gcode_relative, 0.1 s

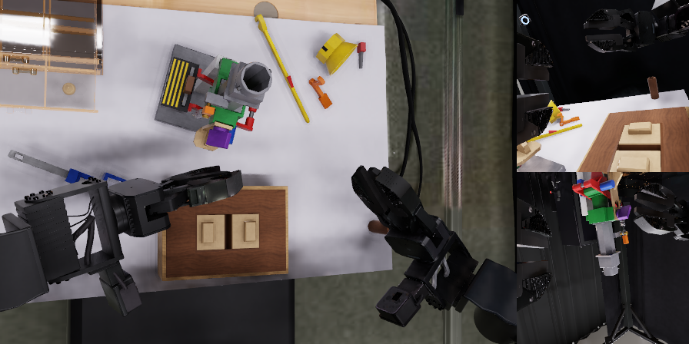R 311 -163 264, 68 71 19, -7 -20 98, 16. L 310 38 210, 28 -91 -30, 15 35 -92, 16. Camera 292 202 876, 4 -30 -95, -1 -95 30

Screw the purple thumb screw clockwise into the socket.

T2 G91 G1 X0.1 Y2.1 Z0.6 A-3.2 B1.6 C1.4 S15.6
